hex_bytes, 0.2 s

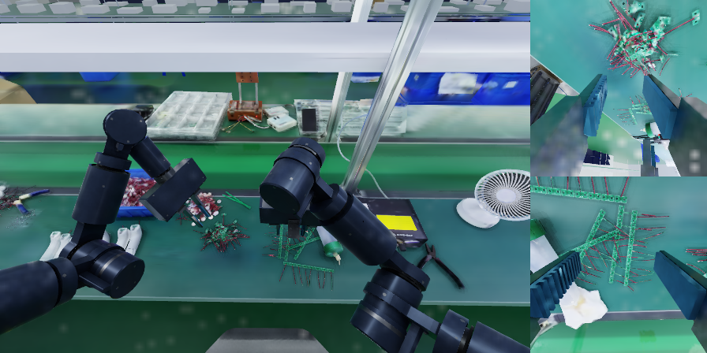R 67 535 300, 1 99 10, -100 0 6, 61. L -184 532 340, 42 88 -21, 43 1 90, 31. Base. Head 0 46. Camera 652, 0 72 69, 100 1 0

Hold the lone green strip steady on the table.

80080080080080080059F800800800800800800AB1883802800800800
